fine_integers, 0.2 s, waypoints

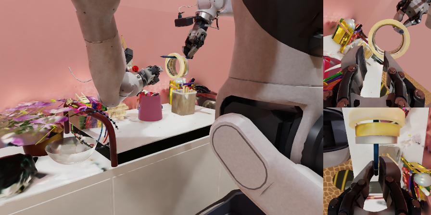R 415 -79 250, 1 46 -89, 100 -1 0, 7. L 425 67 193, 35 -92 17, -75 -16 64, 30. Camera -312 627 279, 76 -60 -24, -61 -79 1
41530,-7928,25045,-19603,-19526,-4832,667,42504,6721,19299,14345,-3665,10008,3038

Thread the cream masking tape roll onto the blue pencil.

43941,-8131,22566,-20324,-19221,-4772,0,42112,8551,19772,15000,-4802,10469,3122
